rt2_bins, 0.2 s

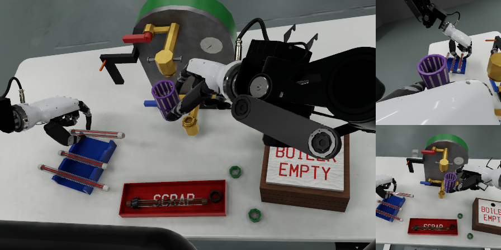R 341 -36 258, -13 91 -40, 98 5 -21, 37, tips -42 122 189, -44 177 205, -49 122 152, -69 128 142, -89 134 133. L 408 229 72, -7 -46 -89, 97 -22 4, 14, tips 37 103 197, 40 153 209, 44 111 154, 66 116 149, 87 119 142. Camera 6 -209 714, 53 25 -81, 13 -97 -22

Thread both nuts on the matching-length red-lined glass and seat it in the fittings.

0 128 128 128 128 128 128 197 128 128 128 128 128 128 128 128 128 128 128 128 128 128 128 121 109 134 99 130 132 255 128 128 128 128 128 128 128 128 128 128 128 128 128 128 128
